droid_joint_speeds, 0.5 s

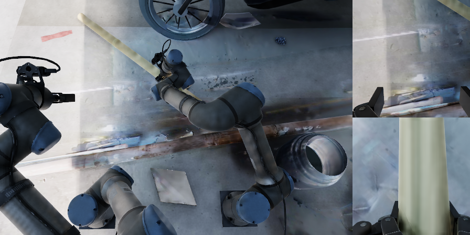R joints -56 -141 -75 -34 94 -12, 745 44 93, 23 24 -94, 73 -68 0, 52. L joints -44 -54 -110 -85 70 41, 375 394 531, 48 -1 -88, 0 -100 1, 88. Camera -6 1 1254, 39 -3 -92, -1 -100 3

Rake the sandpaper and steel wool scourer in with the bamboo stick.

[0.16, -0.64, 1.04, -0.34, -0.03, 0.12, 0.86, 0.00, 0.00, 0.00, 0.00, 0.00, 0.00, 0.00]
